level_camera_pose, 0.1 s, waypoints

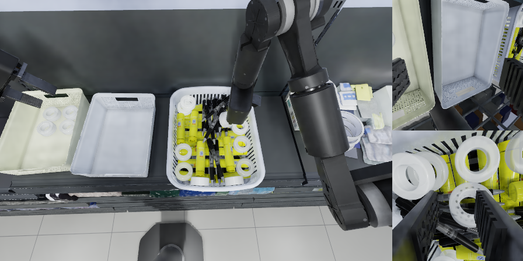R 116 440 286, 8 99 11, -19 12 -97, 28. L -364 364 273, 58 81 4, 81 -58 6, 72. Camera 554, 1 89 45, 100 -2 0
R529610322508599511481512403028 L409591318558581504581442506072

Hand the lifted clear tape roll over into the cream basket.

R529613322505599511481512403027 L409591318559581504581441506072
